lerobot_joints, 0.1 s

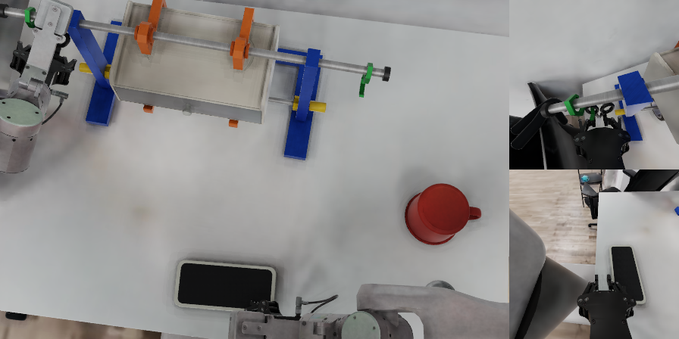R joints 66 45 -120 -128 46 21 -4, 148 36 42, -4 72 -70, 100 6 1, 21. L joints 67 113 -37 -103 -97 14 34, 535 402 129, 75 18 -64, -8 -93 -35, 19. Camera 129 14 1100, 25 3 -97, 13 -99 0
{"right_j1.pos": 65.7, "right_j2.pos": 44.7, "right_j3.pos": -120.2, "right_j4.pos": -127.8, "right_j5.pos": 45.6, "right_j6.pos": 20.6, "right_j7.pos": -3.9, "right_grip.pos": 30, "left_j1.pos": 66.7, "left_j2.pos": 113.0, "left_j3.pos": -36.6, "left_j4.pos": -103.1, "left_j5.pos": -97.2, "left_j6.pos": 13.9, "left_j7.pos": 33.9, "left_grip.pos": 27}

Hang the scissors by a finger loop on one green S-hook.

{"right_j1.pos": 65.7, "right_j2.pos": 44.7, "right_j3.pos": -120.2, "right_j4.pos": -127.8, "right_j5.pos": 45.6, "right_j6.pos": 20.6, "right_j7.pos": -3.9, "right_grip.pos": 28, "left_j1.pos": 67.3, "left_j2.pos": 113.1, "left_j3.pos": -36.6, "left_j4.pos": -102.8, "left_j5.pos": -96.9, "left_j6.pos": 13.1, "left_j7.pos": 33.8, "left_grip.pos": 0}
